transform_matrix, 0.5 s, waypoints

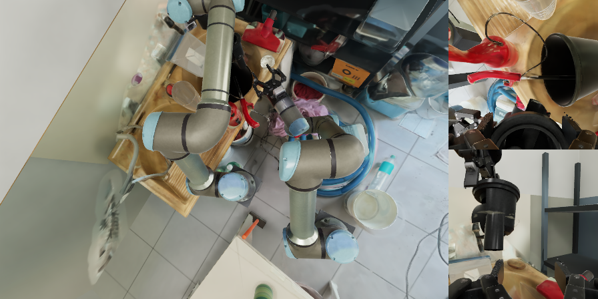R 501 351 435, 55 84 0, 84 -55 0, 65. L 492 512 541, -19 -29 -94, 61 71 -34, 83. Camera 108 74 1407, 1 26 -97, 45 -86 -23
right matrix: 0.006 0.838 0.545 0.501 0.001 -0.545 0.838 0.351 1.000 -0.004 -0.004 0.435; gripper: 0.065
left matrix: -0.767 0.613 -0.191 0.492 0.641 0.711 -0.290 0.512 -0.042 -0.345 -0.938 0.541; gripper: 0.083

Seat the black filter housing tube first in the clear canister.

right matrix: 0.003 0.823 0.568 0.447 -0.001 -0.568 0.823 0.157 1.000 -0.003 -0.001 0.426; gripper: 0.064
left matrix: -0.763 0.617 -0.192 0.492 0.645 0.708 -0.288 0.512 -0.042 -0.344 -0.938 0.541; gripper: 0.078
